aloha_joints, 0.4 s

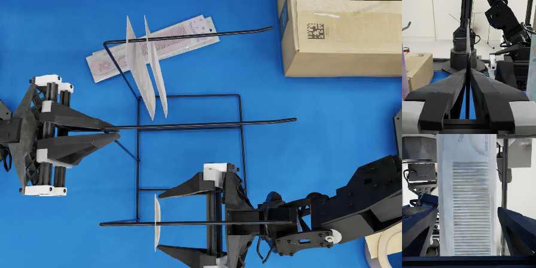R joints 23 11 26 -128 26 -33, -156 51 191, -2 95 -32, -100 -2 0, 61. L joints -20 -17 71 -25 -68 14, -48 122 260, 4 -98 17, -100 -4 0, 2. Camera -150 5 680, 23 0 -97, 1 -100 0
[-0.346, -0.300, 1.230, -0.437, -1.180, 0.239, 0.02, 0.405, 0.193, 0.462, -2.232, 0.452, -0.569, 0.90]

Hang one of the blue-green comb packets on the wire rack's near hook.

[-0.346, -0.300, 1.230, -0.437, -1.179, 0.239, 0.00, 0.404, 0.193, 0.462, -2.232, 0.452, -0.578, 1.00]
